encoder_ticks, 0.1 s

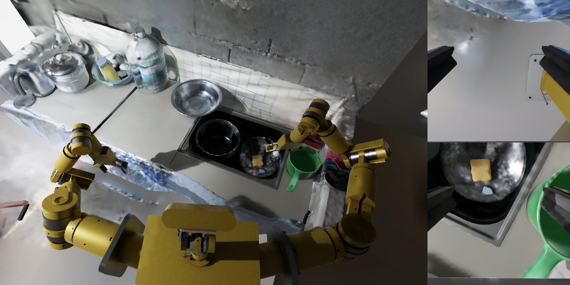R joints -14 50 49 -102 69 124 55, 462 -326 299, 26 3 -96, 11 -99 0, 91. L joints 33 50 -63 -115 -78 135 -70, 353 476 204, 2 -2 -100, 0 -100 2, 91. Camera -154 -31 1330, 54 2 -84, 6 -100 1
1891,2614,2600,885,2834,3458,2670,91,2423,2613,1332,742,1160,3581,1247,91

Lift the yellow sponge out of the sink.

1949,2674,2527,916,2802,3445,2777,91,2423,2613,1332,742,1160,3581,1247,91
